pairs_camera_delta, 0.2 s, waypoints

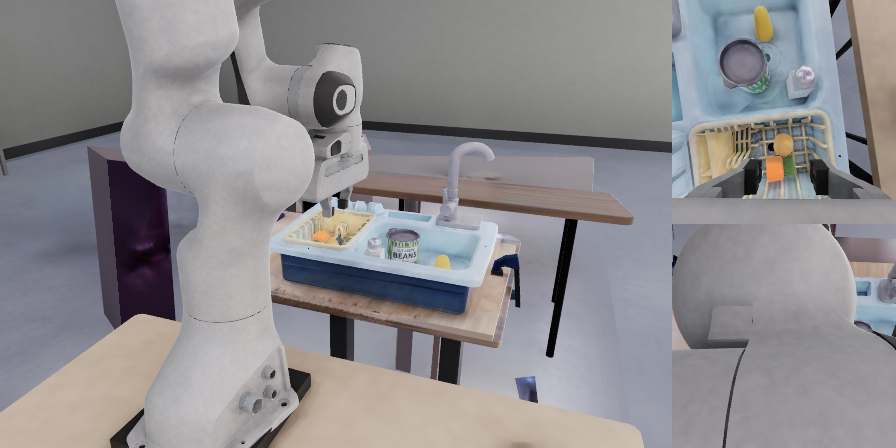R 0 -32 960, -1 94 35, -50 30 -81, 41. Camera 467, -1 -93 -37

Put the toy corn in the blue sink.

position x=-10 y=-1 z=+4 rotation rx=+0.9 ry=+2.4 rz=+0.2 grip=+1
